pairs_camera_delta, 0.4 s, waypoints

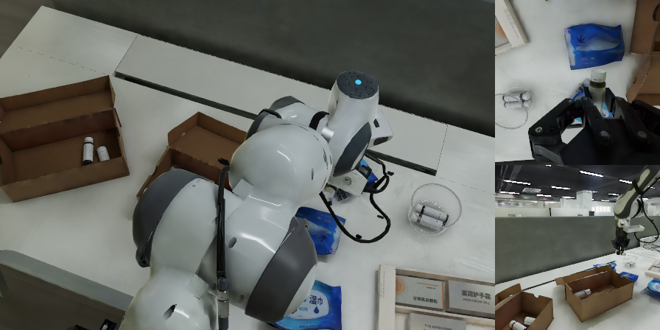R 195 35 1236, 3 51 86, -87 -41 27, 24. Camera 1253, 0 -50 -86

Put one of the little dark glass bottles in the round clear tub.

position x=+169 y=+31 z=+30 rotation rx=+0.2 ry=-2.0 rz=-0.1 grip=-24
